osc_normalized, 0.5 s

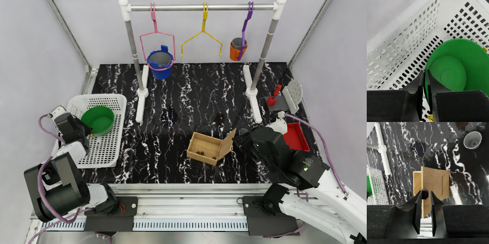R 194 -172 206, 81 17 -56, -26 -76 -60, 14. L 317 474 75, 74 45 -51, 63 -73 26, 4. Camera -119 10 850, 51 2 -86, 0 -100 -2

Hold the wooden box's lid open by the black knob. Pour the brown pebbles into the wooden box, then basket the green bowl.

[0.000, 0.000, 0.000, 0.000, 0.000, 0.000, 1.00, 0.000, -0.001, 0.002, -0.001, 0.004, 0.011, 1.00]
